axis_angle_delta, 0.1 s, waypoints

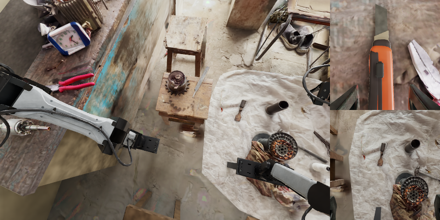R 276 -352 311, 49 -1 -87, 0 -100 2, 98. L 41 575 396, 11 63 -77, 99 -15 2, 50. Camera -16 73 786, 27 17 -95, 23 -97 -11

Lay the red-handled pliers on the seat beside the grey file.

right position: 0.0 0.0 0.0
left position: 1.4 -3.4 1.3; rotation: 0.77 -0.24 0.60 3.5; gripper: 5.2
